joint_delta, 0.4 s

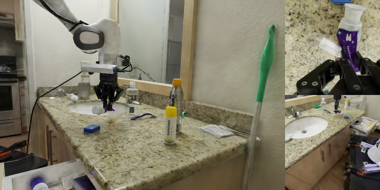R joints -21 16 -28 -124 11 136 -57, 374 -410 62, -1 3 -100, 0 100 3, 21. Camera -278 -844 235, 91 39 -15, 40 -92 3

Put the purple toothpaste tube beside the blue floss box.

R489555510531523535484479
